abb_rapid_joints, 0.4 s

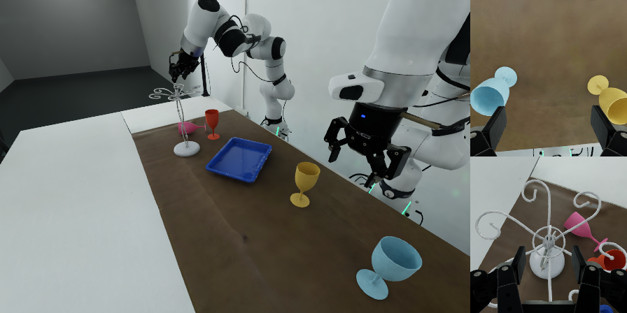R joints 16 21 6 -63 -42 83 87, 670 -338 397, 22 -62 -75, -93 -36 2, 56. L joints -1 0 -2 -90 -2 90 6, 552 423 336, -2 -3 -100, -9 -100 3, 88. Camera 936 569 616, -43 -69 -58, -85 53 -1
T_ROB_R: MoveAbsJ [16.2,21.1,5.7,-63.2,-42.4,83.5,87.3], vmax, fine, tool0;
T_ROB_R: g_MoveTo 55.6;
T_ROB_L: MoveAbsJ [-0.9,-0.2,-1.6,-90.2,-1.7,89.7,6.3], vmax, fine, tool0;
T_ROB_L: g_MoveTo 87.6;

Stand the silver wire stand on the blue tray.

T_ROB_R: MoveAbsJ [16.5,19.4,5.4,-66.3,-44.2,84.9,89.6], vmax, fine, tool0;
T_ROB_R: g_MoveTo 56.4;
